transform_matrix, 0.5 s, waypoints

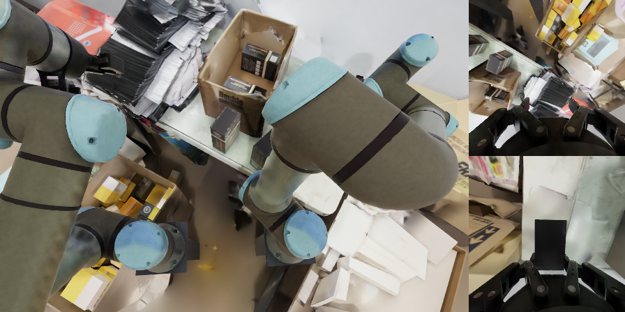R 461 -523 150, 28 -15 -95, 46 89 0, 60. L 371 271 410, 48 0 -88, 2 100 1, 87. Camera -45 -8 871, 38 -4 -92, -6 -100 2
right matrix: -0.845 0.456 0.277 0.461 0.432 0.890 -0.147 -0.523 -0.314 -0.004 -0.950 0.150; gripper: 0.060
left matrix: -0.879 0.016 0.476 0.371 0.020 1.000 0.003 0.271 -0.476 0.012 -0.880 0.410; gripper: 0.087

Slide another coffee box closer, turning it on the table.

right matrix: -0.719 0.457 0.524 0.374 0.367 0.890 -0.272 -0.479 -0.591 -0.004 -0.807 0.142
